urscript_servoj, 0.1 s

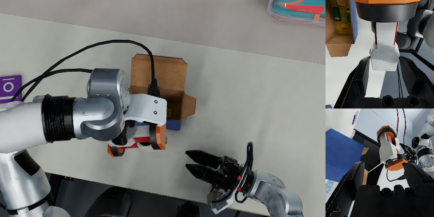R joints -20 -63 30 -5 -86 -34 -57, 210 -60 131, 7 99 10, -53 -5 85, 58. L joints -125 55 -86 -13 -45 84 -82, 219 85 209, -17 -9 -98, -95 -24 19, 42. Camera 115 -26 899, 24 7 -97, 28 -96 0
servoj([-0.3461, -1.0993, 0.5204, -0.0790, -1.4996, -0.5908, -0.9961]) # right
rq_move(74) # right
servoj([-2.1742, 0.9589, -1.5066, -0.2230, -0.7794, 1.4594, -1.4331]) # left
rq_move(124) # left

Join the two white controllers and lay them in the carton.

servoj([-2.2448, 0.7813, -1.6026, -0.1430, -0.7009, 1.4915, -1.4328]) # left
rq_move(166) # left
